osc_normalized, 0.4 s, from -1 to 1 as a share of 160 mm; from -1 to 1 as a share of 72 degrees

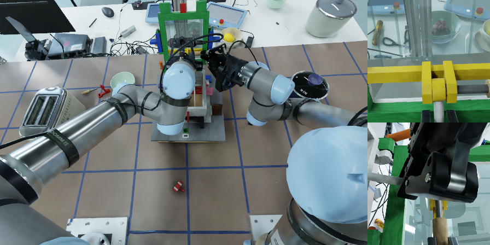R 681 -87 306, 71 68 -19, 26 0 97, 13. L 676 -12 277, 79 -3 -62, -4 -100 0, 16. Camera 182 -28 795, 41 4 -91, -2 -100 -6

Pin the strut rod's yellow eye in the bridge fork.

[0.000, 0.020, 0.001, 0.000, 0.000, 0.000, 1.00, 0.001, -0.001, 0.002, 0.000, 0.000, 0.000, 0.64]
